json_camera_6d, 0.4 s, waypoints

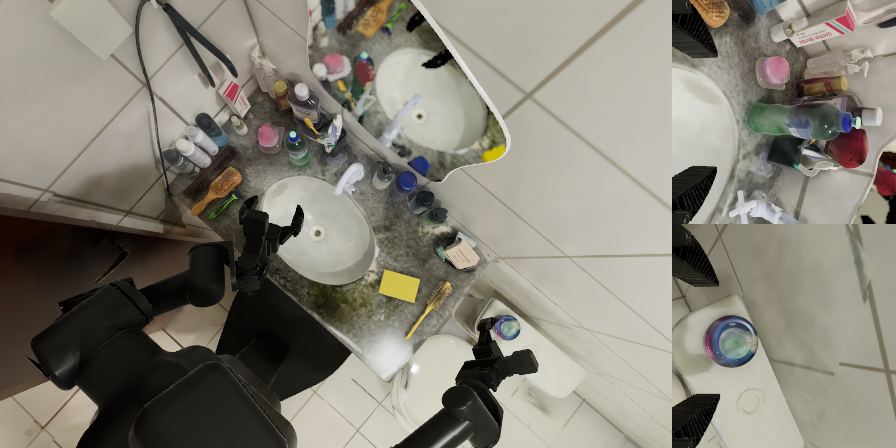R 491 331 1062, 61 -20 76, 42 90 -10, 104. L -153 -63 966, 18 -72 68, 98 22 -3, 105. Camera 1070, -1 -10 -100
{"right": {"position": [0.491, 0.331, 1.062], "rotation": [0.670, -0.381, -0.637, 0.417, 0.903, -0.101], "gripper": 0.104}, "left": {"position": [-0.153, -0.063, 0.966], "rotation": [0.126, -0.665, -0.736, 0.976, 0.215, -0.027], "gripper": 0.105}}

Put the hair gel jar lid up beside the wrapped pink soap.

{"right": {"position": [0.534, 0.323, 1.135], "rotation": [0.677, -0.365, -0.639, 0.397, 0.912, -0.100], "gripper": 0.104}, "left": {"position": [-0.152, -0.063, 0.966], "rotation": [0.127, -0.664, -0.737, 0.976, 0.216, -0.026], "gripper": 0.105}}
